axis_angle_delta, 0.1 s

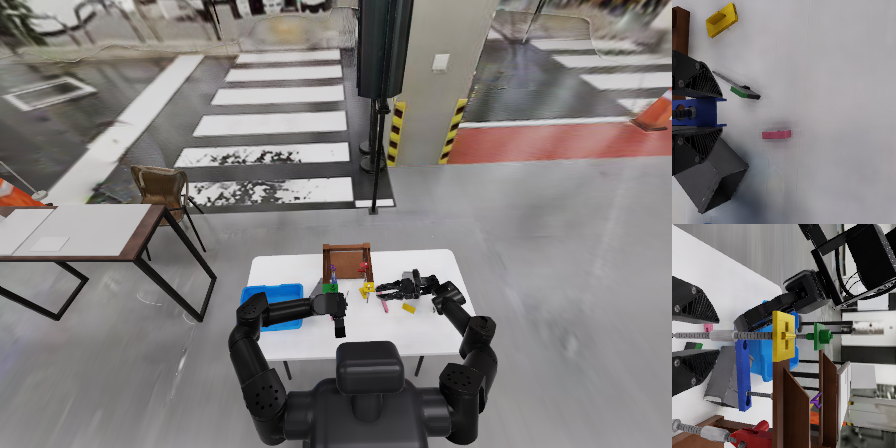R 492 -128 203, 1 96 -27, 100 -1 0, 24. L 472 68 126, 39 3 -92, -7 100 0, 26. Camera -84 47 1376, 65 1 -76, -2 -100 -3

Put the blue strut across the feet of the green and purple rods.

right position: -1.5 0.0 0.4; gripper: 2.5
left position: 0.0 0.0 -0.1; rotation: 0.00 1.00 0.05 0.5; gripper: 3.7
